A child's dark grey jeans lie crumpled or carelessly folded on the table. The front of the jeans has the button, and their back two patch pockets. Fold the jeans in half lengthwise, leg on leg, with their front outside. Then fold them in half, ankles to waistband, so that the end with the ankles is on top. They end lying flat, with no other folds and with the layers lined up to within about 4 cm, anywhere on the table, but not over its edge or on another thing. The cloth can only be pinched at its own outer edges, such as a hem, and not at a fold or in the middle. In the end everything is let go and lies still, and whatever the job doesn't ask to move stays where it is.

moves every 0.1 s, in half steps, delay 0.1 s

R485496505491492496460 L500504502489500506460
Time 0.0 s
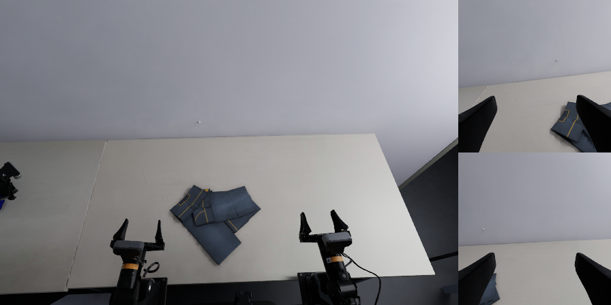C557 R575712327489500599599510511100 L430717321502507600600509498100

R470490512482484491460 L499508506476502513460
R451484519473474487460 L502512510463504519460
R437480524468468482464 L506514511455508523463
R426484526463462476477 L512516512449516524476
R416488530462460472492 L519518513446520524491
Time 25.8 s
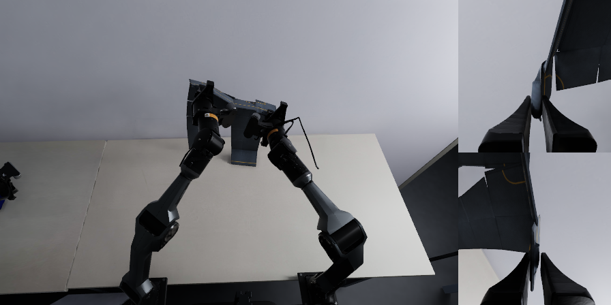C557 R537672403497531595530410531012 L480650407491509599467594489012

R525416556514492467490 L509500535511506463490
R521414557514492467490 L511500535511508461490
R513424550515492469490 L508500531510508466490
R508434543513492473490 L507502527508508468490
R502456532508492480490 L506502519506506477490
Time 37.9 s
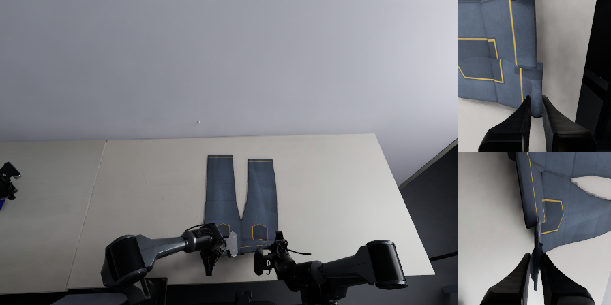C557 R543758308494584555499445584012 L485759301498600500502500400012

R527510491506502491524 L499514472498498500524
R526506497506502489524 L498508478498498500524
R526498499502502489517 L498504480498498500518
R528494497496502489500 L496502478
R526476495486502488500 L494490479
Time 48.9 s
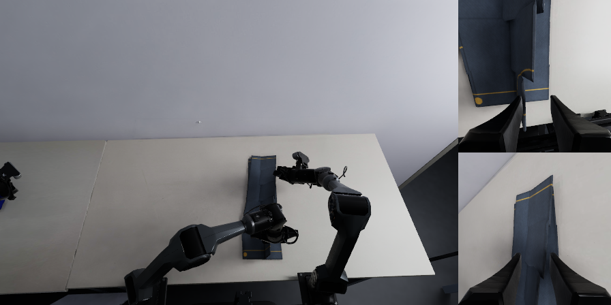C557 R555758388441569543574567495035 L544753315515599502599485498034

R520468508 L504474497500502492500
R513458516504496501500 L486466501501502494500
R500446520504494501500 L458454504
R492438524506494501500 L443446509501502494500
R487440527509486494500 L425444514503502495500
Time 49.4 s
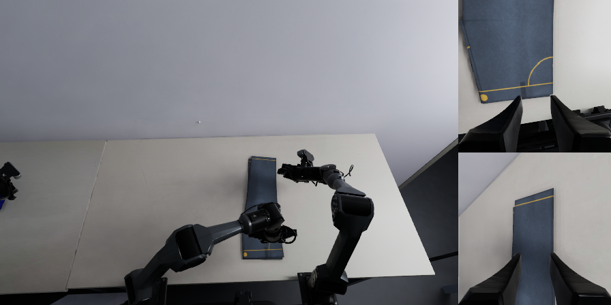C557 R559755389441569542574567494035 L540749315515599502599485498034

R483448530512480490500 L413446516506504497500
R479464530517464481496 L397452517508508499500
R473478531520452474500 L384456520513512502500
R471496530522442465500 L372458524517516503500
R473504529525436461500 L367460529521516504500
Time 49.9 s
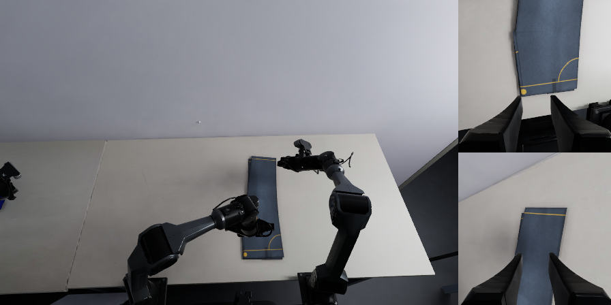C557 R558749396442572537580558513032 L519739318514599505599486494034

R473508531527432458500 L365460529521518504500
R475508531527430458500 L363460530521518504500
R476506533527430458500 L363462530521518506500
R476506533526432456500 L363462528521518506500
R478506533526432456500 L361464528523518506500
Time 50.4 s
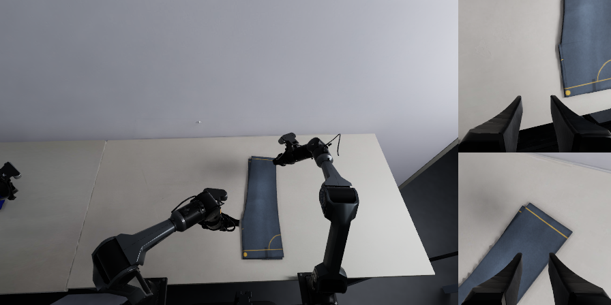C557 R554753403451584525575526561032 L486731324511598517598493482034

R477506531526432456500 L361464528521518506500
R478506533527432458500 L363464528522518508500
R478506533527432458500 L363464528522518508500
R478504535527434458500 L360464526522520508500
R478504535526434456500 L362466524520520508500
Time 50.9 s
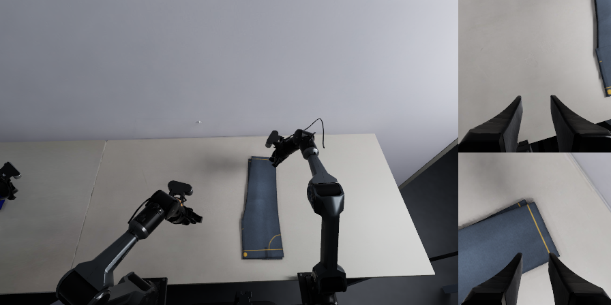C557 R551756410465591521547498588032 L459725330508595529596500473034

R481502530525440461500 L380468520518518507500
R483500528524446465500 L395472518517518505500
R486496521518460474500 L429478511513514504500
R487494517515472483500 L455484508511512502500
R490490510508484490500 L483488505506508499500
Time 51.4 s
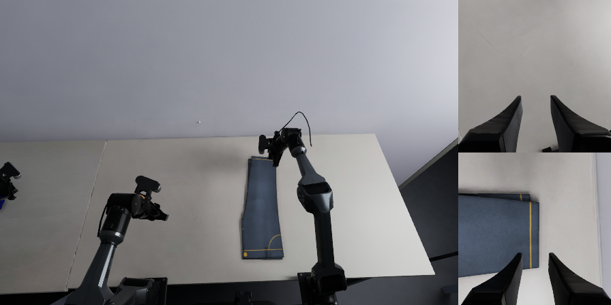C557 R548759415479595524509478597032 L434720334506592538593508465034

R491488508505490495500 L497490505506504499500
R491488506506494497500 L505492503
R493486503 L505492503
R490488502 L505492503
R490486502 L505492503
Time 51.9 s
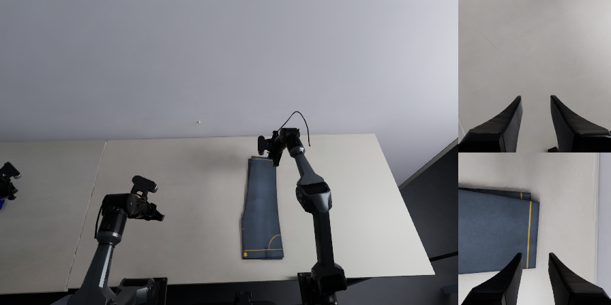C557 R548759416480595524505476597032 L432720334506592539592509463034

R492486501 L505494503
R494488503 L505494503
R499488504 L502496502
R499488504
R500490502
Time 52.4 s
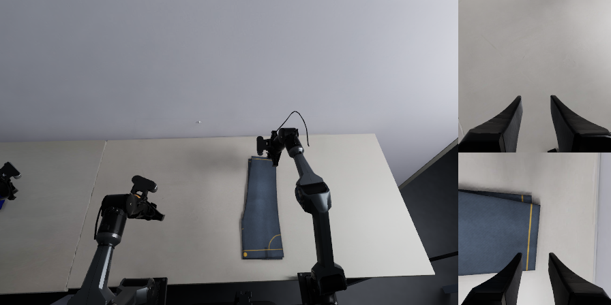C557 R547758416480595525503475597032 L433719334507591540593509463034

R500494500
hold
hold
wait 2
R502514500497502496500
R502526502497502494500
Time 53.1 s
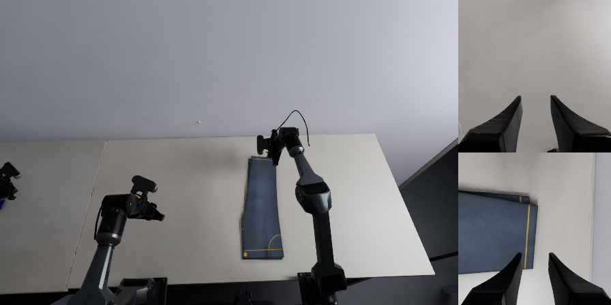C557 R547757416480595526503474597032 L433719334507591540593509463034

R503542504498504490500
R503558504496506489500
R503550504496506491500
R503548506497506493500
R504540509499506492500
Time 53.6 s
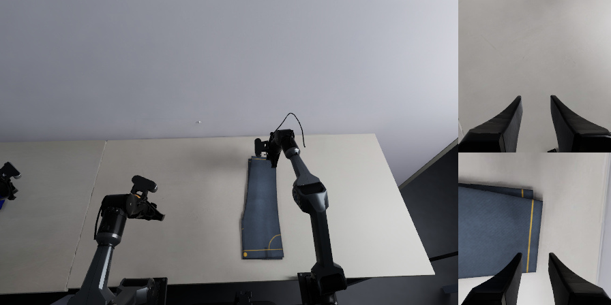C557 R547763416487596524502476597032 L433719334507591540593509463034

R504536509500504492500
R501532506499504494500
R501530504
R501528506499504496500
R503528506499504496500
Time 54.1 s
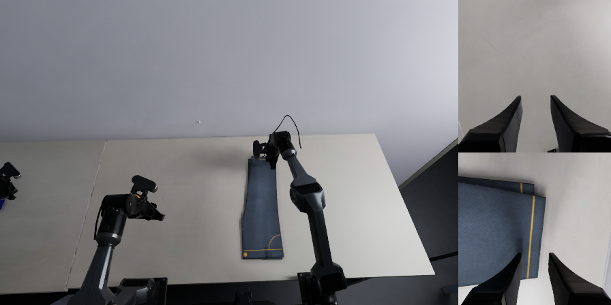C557 R548768417492597524502476597032 L433719334507591540593509463034

R501528506499504496500
R501526504499504496469
R501524504500502498469
R500522502500502500484
R500518502500502500489
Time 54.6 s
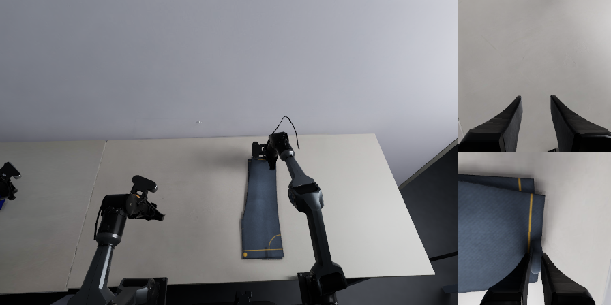C557 R548770417494597524503476597012 L433719334507591540593509463034

R502518502500502500489
R502518500498502500489
R502518500
R502518498
R502518500
R502516500
R502516498
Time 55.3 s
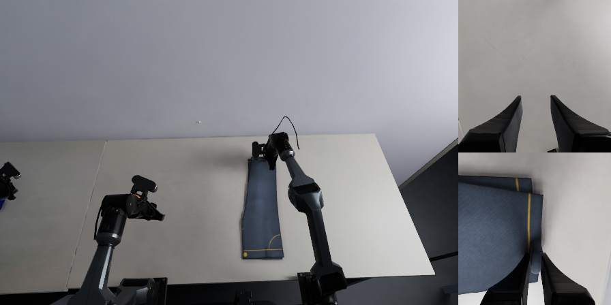C557 R548770418494597525503475597012 L433719334507591540593509463034

R502514498
R502504498
R502496498500500500490
R500470498504500499490
R500446498508500500490
R502414498512500500490
R500382500516500499490
R499356494520498500490
R498348480520498500490
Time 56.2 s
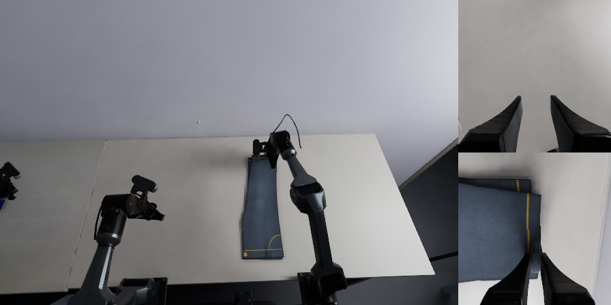C557 R548762417494596529504471596012 L433719334507591540593509463034

R497348460518498499490
R497346450518498499490
R496350436516498501490
R496354423516498501490
R497366409514498499490
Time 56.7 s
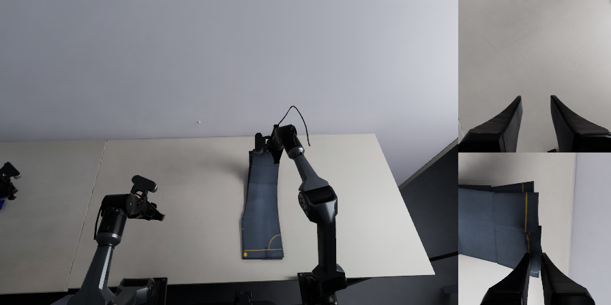C557 R548737408495593537503463593012 L433719334507591540593509463034

R498374401514498499490
R497390389514498499490
R498402382516498499490
R499420374520500500490
R498432372525500501490
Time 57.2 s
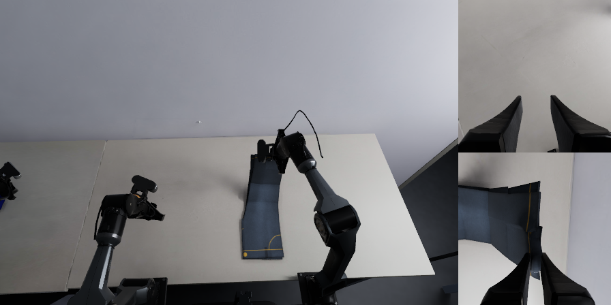C557 R547719386495591542502458591012 L433719334507591540593509463034

R500448370529498501490
R500458368533498502490
R500476370535498502490
R500486372535500502490
R503504377531500502490
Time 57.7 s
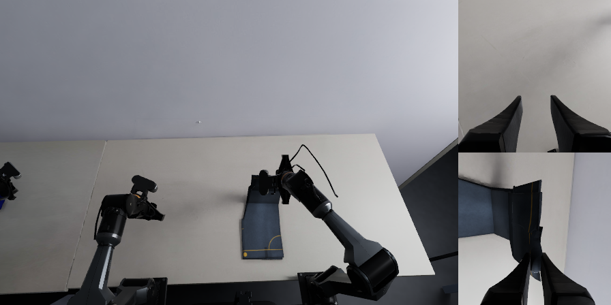C557 R546714358496582557500443582012 L433719334507591540593509463034

R505514383527502503490
R506530393519502505490
R509540397515504505490
R513552406509506504490
R514556414507506503490
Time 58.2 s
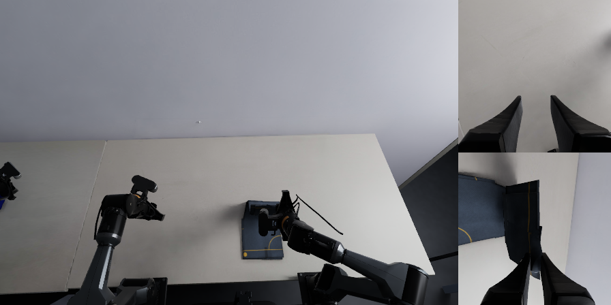C557 R545723333494575566498434575012 L433719334507591540593509463034

R515562426507506503490
R514566434507506503490
R514568444507508505490
R511568451507506503490
R509566460511506502490
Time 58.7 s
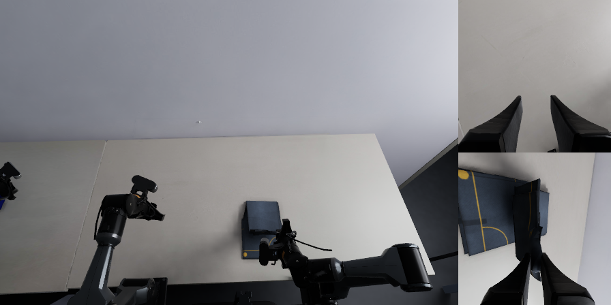C557 R545739316493574567500433574012 L433719334507591540593509463034

R508562466513504502490
R505554473513504504490
R499550474511502504490
R498542476509502504490
R498538476507502505490
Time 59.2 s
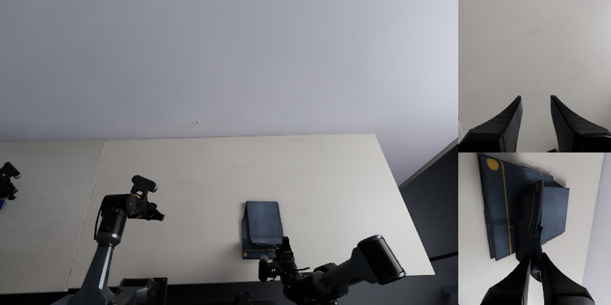C557 R547753308495570572500428570012 L433719334507591540593509463034

R500530480
R499520484
R500506492504500501525
R501498496504500501525
R501488496504500501517
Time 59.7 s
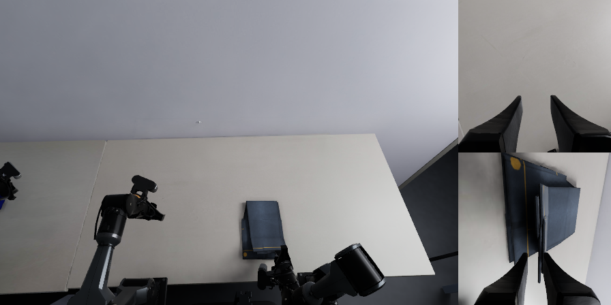C557 R546760304495569572500428569026 L433719334507591540593509463034

R503482493
R502468491498500502500
R500454490494500503500
R499438496485498505500
R500428502479496506500
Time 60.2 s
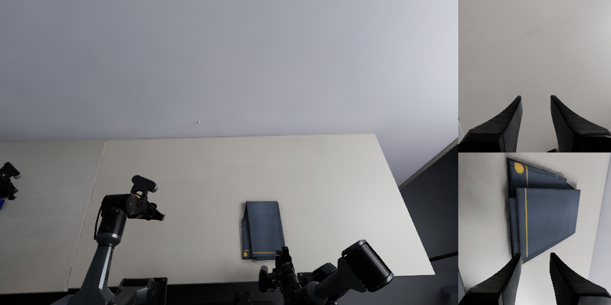C557 R546757301493572570500430572035 L433719334507591540593509463034

R504424524471502507500
R507424539467508508500
R507434560465522511500
R505444570466530513500
R499458584465542519500
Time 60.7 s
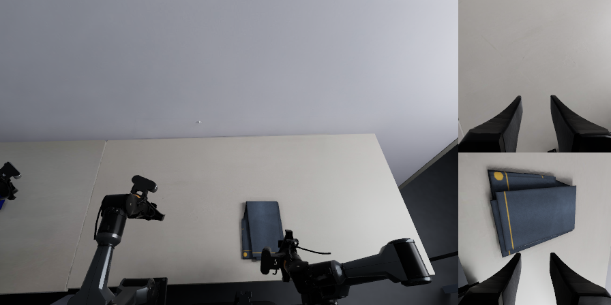C557 R547744309495585553511448585035 L433719334507591540593509463034

R497464590467550520500
R496466596468558522500
R496472598467560520500
R496474588471554518500
R498476576474548515500
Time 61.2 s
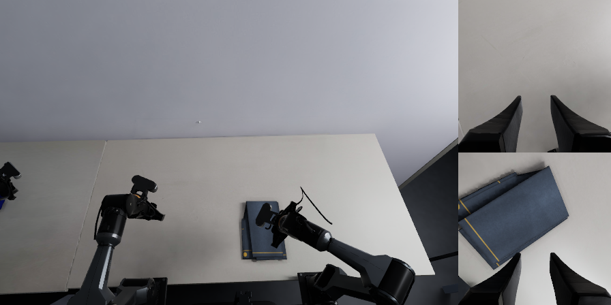C557 R547739331500596530554475580035 L433719334507591540593509463034

R501478551479534510500
R504482530485522507500
R502484510493510505500
R502486502496504503500
R502486498
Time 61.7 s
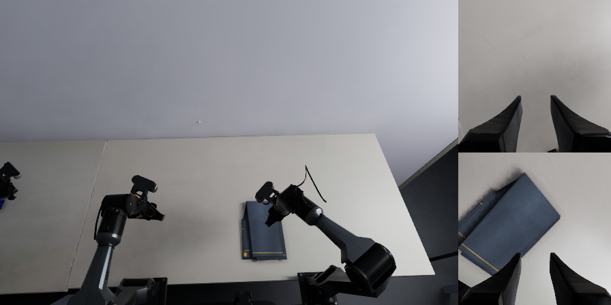C557 R547738338501598521568484572035 L433719334507591540593509463034

R502486498
R502486498
R502486498
R502488498
R502492498
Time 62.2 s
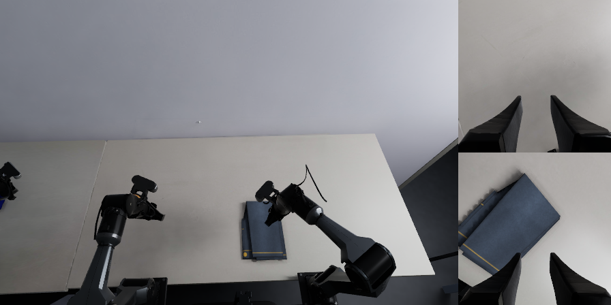C557 R547737338501598520568485572035 L433719334507591540593509463034

R500492500
R500494500
R500496500
hold
hold
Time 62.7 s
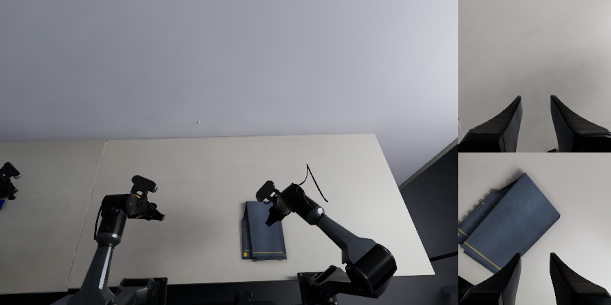C557 R547736338500598520568485572035 L433719334507591540593509463034

hold
hold
hold
hold
hold
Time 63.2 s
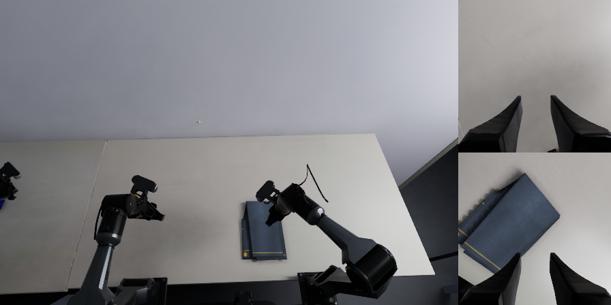C557 R547736338500598520568485572035 L433719334507591540593509463034

hold
hold
hold
hold
hold
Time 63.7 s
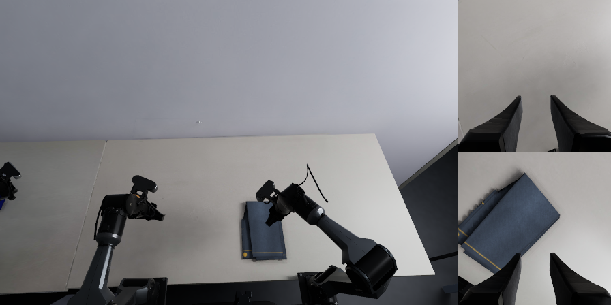C557 R547736338500598520568485572035 L433719334507591540593509463034

hold
hold
hold
hold
hold
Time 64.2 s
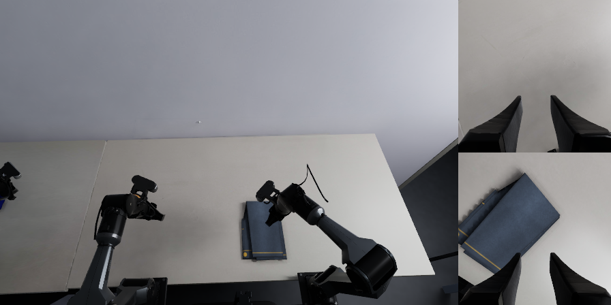C557 R547736338500598520568485572035 L433719334507591540593509463034

done
